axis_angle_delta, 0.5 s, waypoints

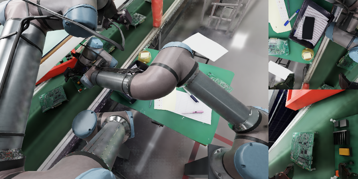R 262 583 83, -47 60 -65, 53 -40 -75, 88. L 382 243 399, 47 -1 -88, -1 100 -2, 88. Camera -115 -1 750, 49 23 -84, 24 -96 -12

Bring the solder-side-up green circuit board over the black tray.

right position: -3.7 3.2 -0.8; rotation: -0.37 0.70 -0.61 5.8
